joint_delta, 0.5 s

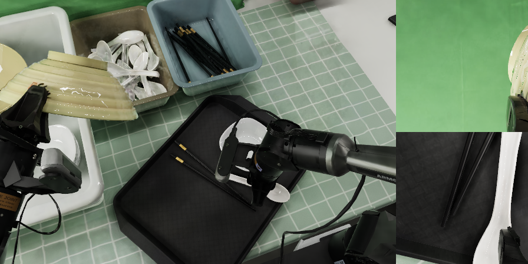R joints 38 82 -41 -7 51 -13, 190 -175 68, 9 -6 -99, 82 -56 11, 24. L joints -19 55 -36 26 -22 64, 313 152 356, 87 -49 6, 6 -2 -100, 4. Camera 7 21 749, 43 -14 -89, -31 -95 0

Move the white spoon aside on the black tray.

R560557548406408636499 L500501500500500500496
